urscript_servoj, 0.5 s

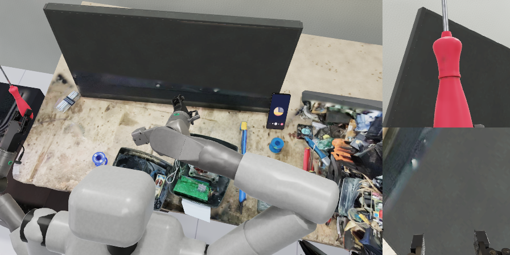R joints 150 35 -109 -121 20 46 64, 411 -60 386, 75 5 -66, 51 59 63, 43. L joints 16 11 -60 -112 -57 30 -54, 348 460 295, 88 -23 41, -38 -85 36, 35. Camera -110 -185 1237, 47 10 -88, 20 -98 0
servoj([2.6232, 0.6038, -1.9010, -2.1042, 0.3549, 0.8000, 1.1158]) # right
rq_move(102) # right
servoj([0.2826, 0.1985, -1.0535, -1.9553, -1.0030, 0.5295, -0.9380]) # left
rq_move(133) # left

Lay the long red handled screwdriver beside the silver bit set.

rq_move(101) # right
servoj([0.5210, 0.5017, -0.9962, -1.9139, -0.8062, 0.7794, -0.7623]) # left
rq_move(255) # left
